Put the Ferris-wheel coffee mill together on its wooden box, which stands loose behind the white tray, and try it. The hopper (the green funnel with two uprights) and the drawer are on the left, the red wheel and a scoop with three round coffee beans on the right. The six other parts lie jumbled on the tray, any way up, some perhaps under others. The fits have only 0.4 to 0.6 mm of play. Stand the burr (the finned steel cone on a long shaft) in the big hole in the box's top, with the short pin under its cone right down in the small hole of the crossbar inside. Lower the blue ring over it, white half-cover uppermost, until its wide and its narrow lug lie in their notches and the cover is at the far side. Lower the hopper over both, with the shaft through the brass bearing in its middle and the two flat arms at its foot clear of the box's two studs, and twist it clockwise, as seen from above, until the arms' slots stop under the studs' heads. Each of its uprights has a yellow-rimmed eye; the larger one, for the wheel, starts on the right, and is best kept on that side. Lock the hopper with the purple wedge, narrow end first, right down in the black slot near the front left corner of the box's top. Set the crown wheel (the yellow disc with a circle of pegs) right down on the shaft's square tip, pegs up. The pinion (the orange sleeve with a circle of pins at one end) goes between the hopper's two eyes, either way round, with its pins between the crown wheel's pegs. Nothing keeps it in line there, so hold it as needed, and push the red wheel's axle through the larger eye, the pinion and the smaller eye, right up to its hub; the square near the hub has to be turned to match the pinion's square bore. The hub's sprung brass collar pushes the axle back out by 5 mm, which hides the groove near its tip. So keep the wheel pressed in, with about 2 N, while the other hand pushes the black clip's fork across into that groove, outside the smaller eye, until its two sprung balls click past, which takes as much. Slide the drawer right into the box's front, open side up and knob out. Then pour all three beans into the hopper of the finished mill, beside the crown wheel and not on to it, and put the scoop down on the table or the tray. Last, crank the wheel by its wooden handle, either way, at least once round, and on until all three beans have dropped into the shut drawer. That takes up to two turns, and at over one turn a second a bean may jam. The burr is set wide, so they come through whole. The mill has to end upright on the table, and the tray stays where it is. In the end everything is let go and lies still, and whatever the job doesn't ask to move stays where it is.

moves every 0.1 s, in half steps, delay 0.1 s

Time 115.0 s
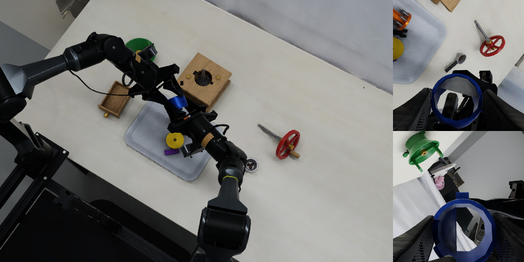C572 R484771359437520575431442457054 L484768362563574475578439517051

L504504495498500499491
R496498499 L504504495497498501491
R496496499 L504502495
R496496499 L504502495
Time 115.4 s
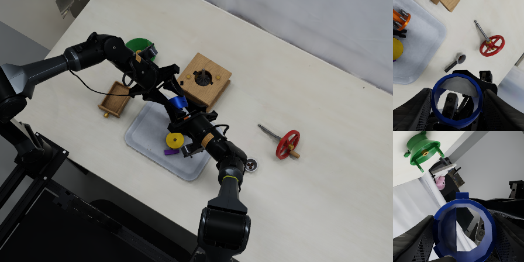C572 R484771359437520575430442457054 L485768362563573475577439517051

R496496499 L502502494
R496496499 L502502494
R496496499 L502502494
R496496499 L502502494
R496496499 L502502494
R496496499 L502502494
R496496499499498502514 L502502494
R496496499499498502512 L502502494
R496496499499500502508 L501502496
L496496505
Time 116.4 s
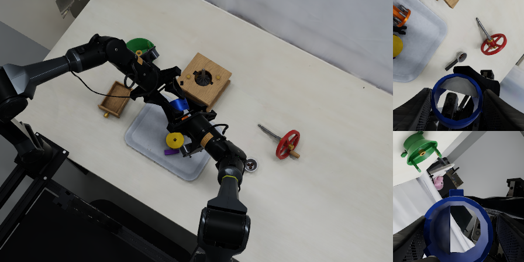C572 R483770359436519575431442456064 L485769361563573474578440519051

L498496508
L498496508
R522500484 L498496508
R540496466499504497500 L498496506
R547494456492506504500 L499496504
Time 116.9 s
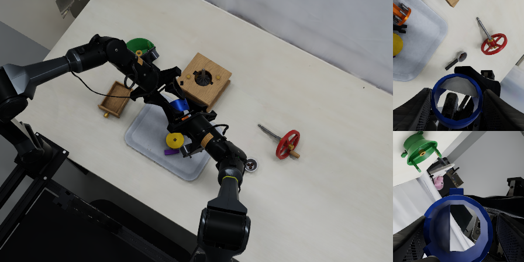C572 R484770358437519575431442457065 L485769361563573473578440519051

R548498454484506512500 L499496504
R535502469475510521500 L499498504
R525506480468512528500
R520506489465516533500
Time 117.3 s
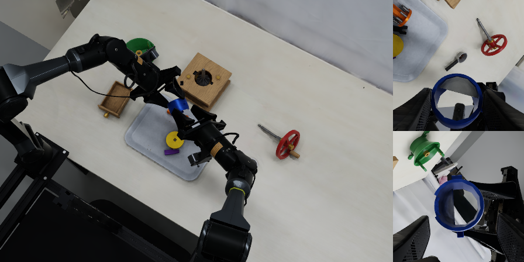C572 R490767352438520576434434464065 L485769361563574474578440519051

R521508494463518532500
R525510495461520532500
R526514498461522532500
R528514498461522532500
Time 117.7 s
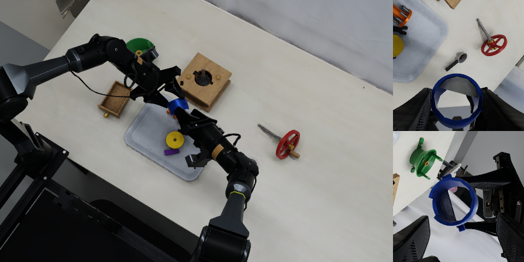C572 R491766351439523576447417482065 L485769361563574474578440519051

R528512498463522532500
R528512498463524532500
R530510499463524531500
R530510499465526531500
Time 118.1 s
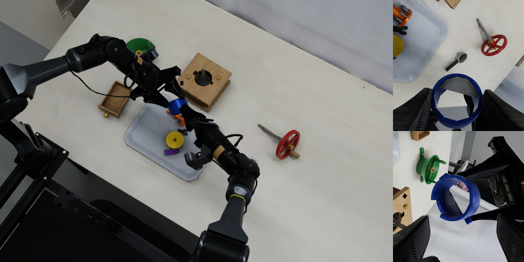C572 R493766350442526577463407504065 L485769361563574474578440519051

R532510499465526533500
R532510499467526534500 L496504499505504504490
R532510499467526534500 L492512498510506509490
R532508499467526532500 L485522500519512520490
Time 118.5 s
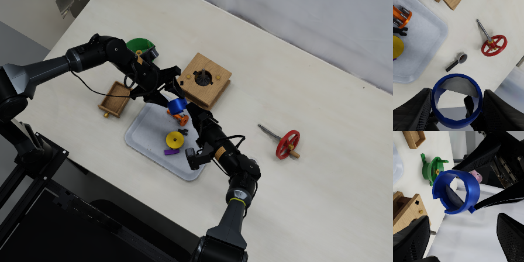C572 R495765350446529579483404524065 L485770362562574475578440517051

R532508499467528532500 L481532500525514529490
R534506500469528532500 L477538506527514534490
R534504500471530533500 L474544509531514537490
R534504500471530533500 L476542518532510537490
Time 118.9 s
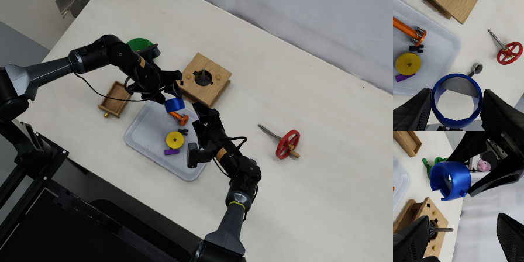C572 R498765349450532580505409540065 L482772364551585484586449502051

R535504500471530533500 L480534525535508536490
R536504499472530535500 L481526534538506533490
R536502499473530533500 L482518538541504531490
R535500500475532534500 L486508544542502528490
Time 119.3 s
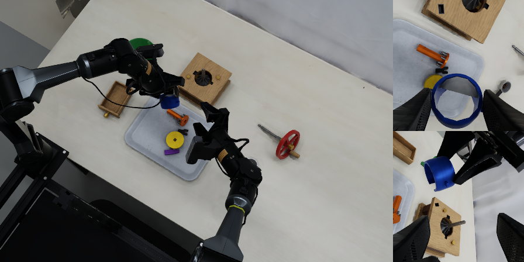C572 R501764349454535582529419551065 L480775368536593501593465487051

R535502500475532534500 L490502545542500526490
R537500501477532535500 L495492549545498522490
R538500499477532535500 L497486549546496521490
R538498499477532535500 L503476551547494517490
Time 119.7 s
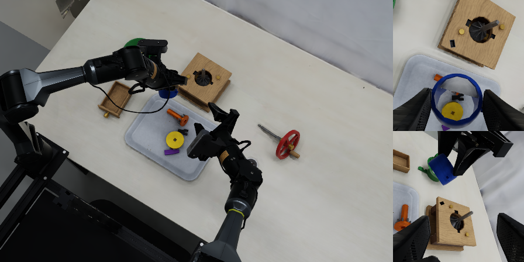C572 R504763348459537583552435555065 L479773376525594524596480479051

R538498499479534535500 L509472553548494515490
R540498500481534534500 L529486555549494511490
R540498500481534534500 L547502557548494508490
R534502500487526523500 L538512539534496506490
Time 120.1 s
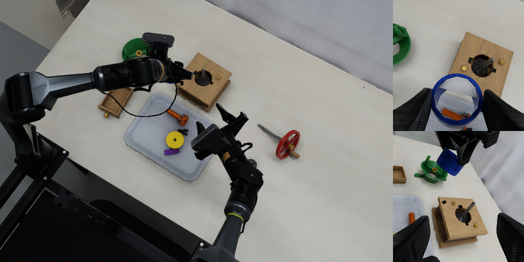C572 R507762348463538585572454552065 L482769385519585549597492477051

R532502499488522519500 L549524532529500503490
R532500499488522517500 L562530530530502499490
R532498499488524519500 L576534532532504497490
R534498500489526522500 L580542527533508495490
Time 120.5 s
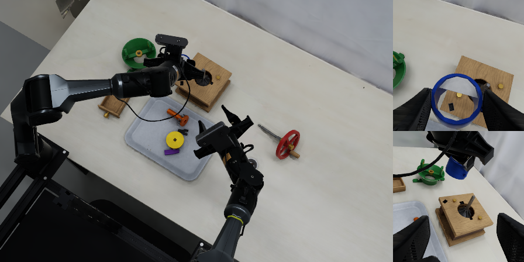C572 R509761347467539586583469547065 L490772391518575563597498476051

R536496499488528524500 L579548522531510495490
R534498498491526522500 L571544516526510496490
R534496498490526524500 L552554508520508498490
R534498498491526522500 L535558502513506498490
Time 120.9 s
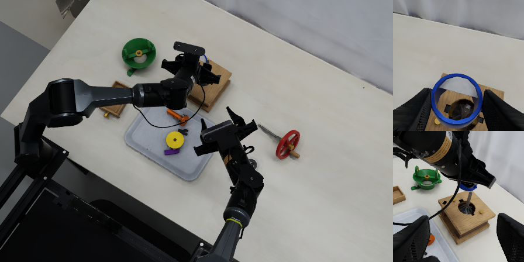C572 R511760347470540587591484538065 L501779395522564573596500471051

R534500498491524522500 L523558501509504499490
R532500499491520514500 L512558495
R527502500493516508500 L504554493
R525500501497514503500 L501546490
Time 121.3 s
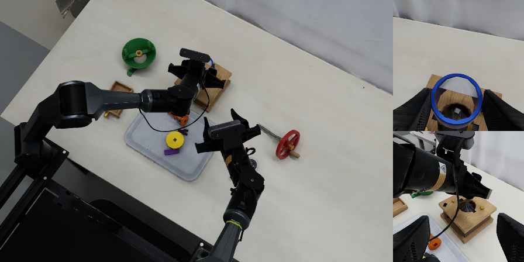C572 R513759347473540588595498530065 L505787396525561576595500469051

R523500501497512501500 L499540491
R523500501498510499500 L499536491
R520502502497510501500 L499532491
R520502502499508497500 L497530491
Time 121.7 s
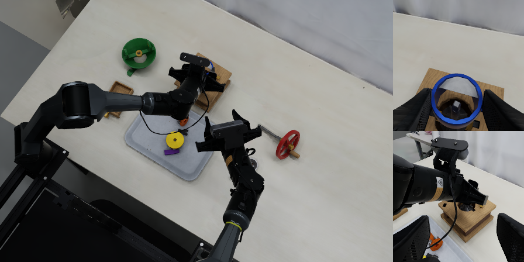C572 R514759346474540588596502527065 L505791396525561575595499469051

R520502502499508496500 L497530491
R520502502499506496500 L495532490
R518502501499506496500 L497526491
R516502501499506496500 L499522491
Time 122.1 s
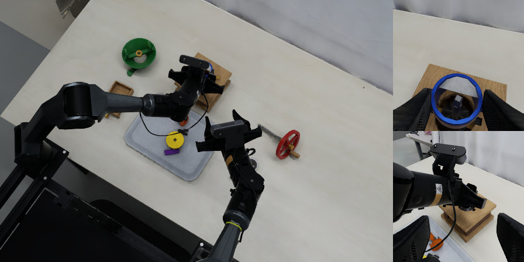C572 R514759346475540588596502526065 L504793395525560575595499469051

R512502502 L498516493
R506500500 L498516493
L498516493
L498514493
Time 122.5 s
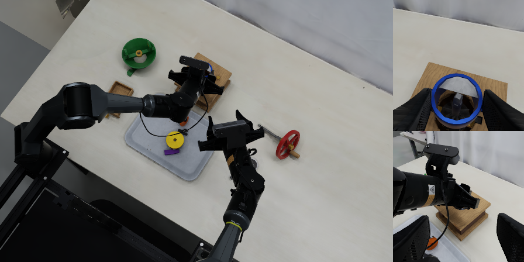C572 R516760347478541588597501524065 L504794395525560575595499469051

L497512495
L499508497
L498504499
hold
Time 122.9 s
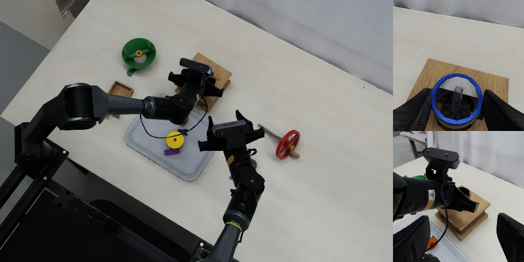C572 R516759347478541588597501524065 L504796394525561576595500468051

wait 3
L498502499496500501490
L496504499491500501490
L496504499493500502490
hold
L501496504
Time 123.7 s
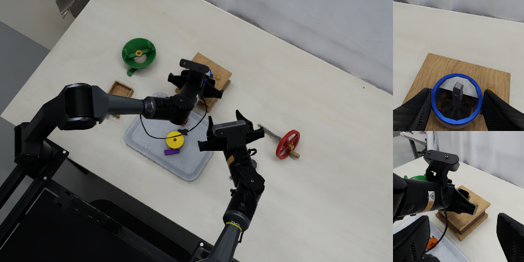C572 R516759347478541588597501524065 L504797393524563574595501468051

L501494504
L501494504
L501494503
L501494503
